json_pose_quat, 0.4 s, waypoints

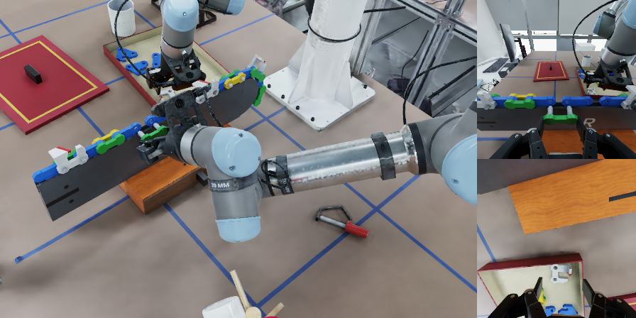R 386 -206 72, -7 -29 -95, 97 -23 0, 76. L 583 22 184, 0 -82 -57, -100 0 0, 64. Camera 936 621 904, -47 -46 -75, -75 66 7
{"right": {"position": [0.386, -0.206, 0.072], "rotation": [0.095, 0.775, 0.613, -0.119], "gripper": 0.076}, "left": {"position": [0.583, 0.022, 0.184], "rotation": [0.329, 0.627, -0.626, 0.327], "gripper": 0.064}}

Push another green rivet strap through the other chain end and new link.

{"right": {"position": [0.385, -0.206, 0.071], "rotation": [0.095, 0.776, 0.611, -0.122]}, "left": {"position": [0.584, 0.016, 0.187], "rotation": [0.328, 0.628, -0.627, 0.324], "gripper": 0.024}}
